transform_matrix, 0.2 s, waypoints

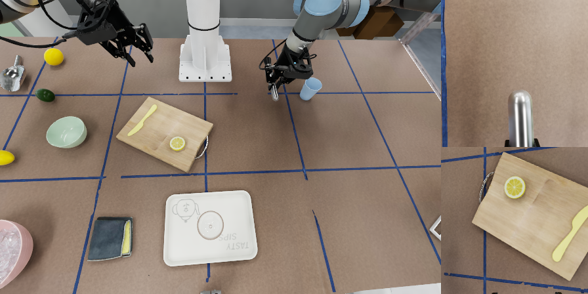R 309 -194 282, 0 26 -97, -1 -97 -26, 60. L 303 268 155, 1 -11 -99, -1 -99 11, 25. Camera 805 6 703, -41 6 -91, 5 100 5
right matrix: 1.000 -0.010 -0.003 0.309 -0.009 -0.966 0.260 -0.194 -0.005 -0.260 -0.966 0.282; gripper: 0.060
left matrix: 1.000 -0.008 0.005 0.303 -0.007 -0.993 -0.114 0.268 0.006 0.114 -0.994 0.155; gripper: 0.025

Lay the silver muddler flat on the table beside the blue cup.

right matrix: 1.000 -0.010 -0.003 0.309 -0.009 -0.962 0.273 -0.195 -0.006 -0.273 -0.962 0.281
left matrix: 1.000 -0.008 0.003 0.278 -0.008 -1.000 0.003 0.349 0.003 -0.003 -1.000 0.095; gripper: 0.000
